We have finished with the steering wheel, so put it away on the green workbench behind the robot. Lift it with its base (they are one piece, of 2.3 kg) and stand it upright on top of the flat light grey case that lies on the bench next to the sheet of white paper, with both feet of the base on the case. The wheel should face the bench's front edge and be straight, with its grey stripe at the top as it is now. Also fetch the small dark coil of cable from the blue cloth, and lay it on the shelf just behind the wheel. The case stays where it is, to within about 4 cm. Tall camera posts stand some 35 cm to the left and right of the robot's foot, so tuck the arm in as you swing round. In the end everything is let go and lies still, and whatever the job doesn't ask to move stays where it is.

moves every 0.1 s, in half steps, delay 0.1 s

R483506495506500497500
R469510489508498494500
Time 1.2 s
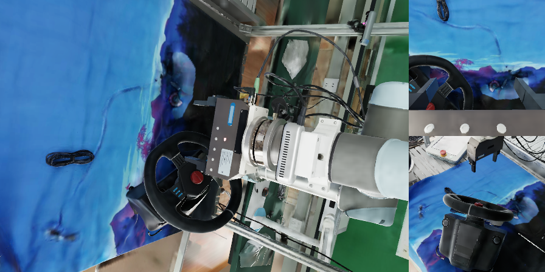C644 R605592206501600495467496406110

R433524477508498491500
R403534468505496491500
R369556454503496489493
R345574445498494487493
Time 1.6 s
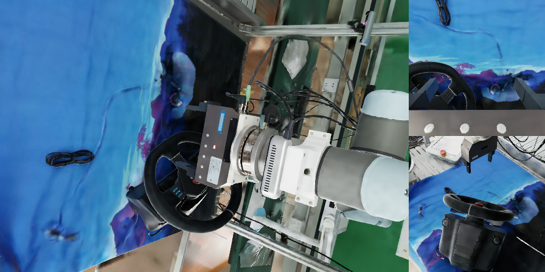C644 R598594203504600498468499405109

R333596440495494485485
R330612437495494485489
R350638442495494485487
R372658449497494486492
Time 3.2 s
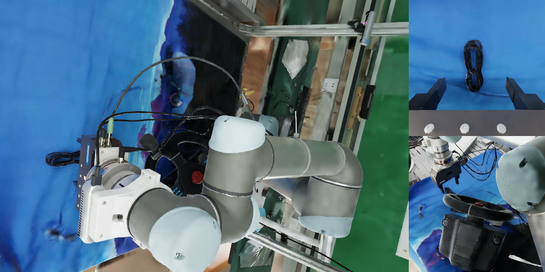C644 R565637191515599496473500404086

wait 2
R500512500
R501524499
R501538499500500500492
R501550499500500500492
R501548499500500500493
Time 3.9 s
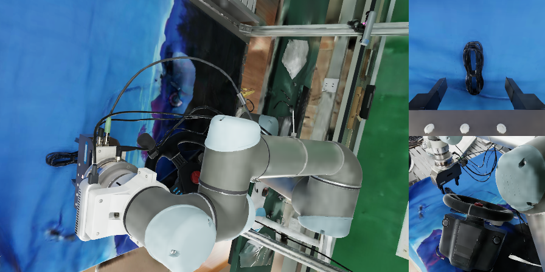C644 R565639191515599496473500404082

R500542497
R500530497
R500518497
R501510499
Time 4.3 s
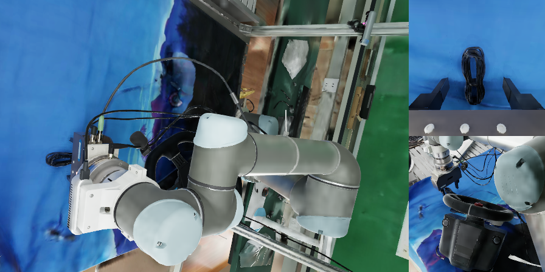C644 R565644190515599496473500404077

R500506500
hold
hold
R500500500500500500460
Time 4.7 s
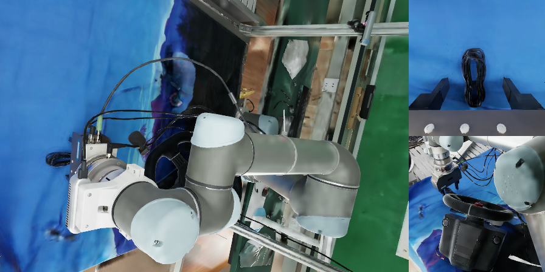C644 R565645190515599496473500404077

R500500500500500500460
R500498500500500500460
R500498500500500500460
R500498500500500500465
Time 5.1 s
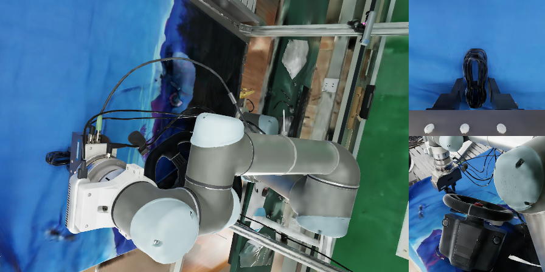C644 R565646190515599496473500404032

R500498500500500500472
R500498500500500500472
R500498500500500500472
R500488500
R500476500
R500454500
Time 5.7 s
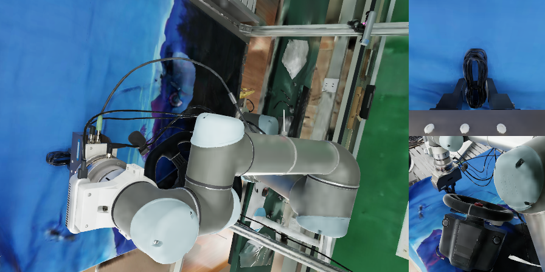C644 R565645190516599496473500404029

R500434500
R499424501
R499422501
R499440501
